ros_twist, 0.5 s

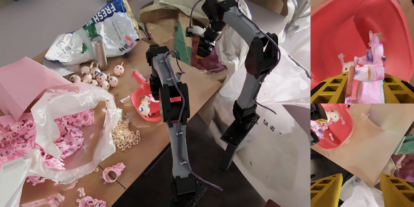R 308 -287 235, 30 27 -91, 51 -86 -9, 57. L 353 -63 109, -1 1 -100, -73 68 1, 32. Camera -165 580 1137, 39 -46 -80, -77 -64 0

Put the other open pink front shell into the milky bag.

right_twist: {linear: {x: 0.000, y: 0.000, z: 0.000}, angular: {x: 0.00, y: 0.00, z: 0.00}}
right_gripper: {position: 0.058}
left_twist: {linear: {x: 0.002, y: 0.003, z: 0.000}, angular: {x: 0.00, y: 0.00, z: 0.00}}
left_gripper: {position: 0.000}
